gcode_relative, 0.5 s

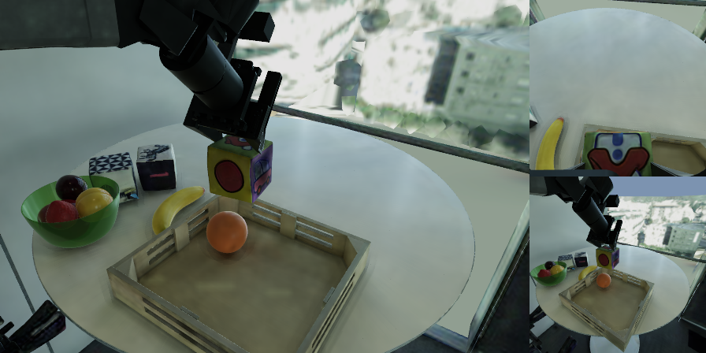R 542 -98 205, 75 12 -65, 15 -99 -1, 67. Camera 152 -406 433, 73 48 -50, 56 -83 2

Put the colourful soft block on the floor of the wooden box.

G91 G1 X-18.2 Y-103.2 Z-48.2 A-0.3 B-1.5 C-6.4 S52.8
